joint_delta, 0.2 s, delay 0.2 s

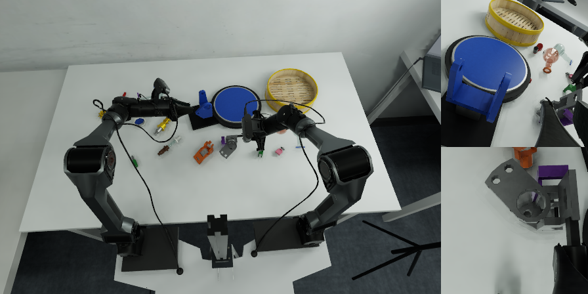R joints 13 96 -56 43 41 -111, 328 -116 98, 23 50 -83, 96 2 27, 16. L joints -1 106 -72 -77 65 92, 401 89 191, 24 -88 -40, -86 -38 34, 20. Camera -144 -4 924, 46 -1 -89, -6 -100 -1

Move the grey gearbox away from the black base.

R499473474467539546486 L500500500500500500501
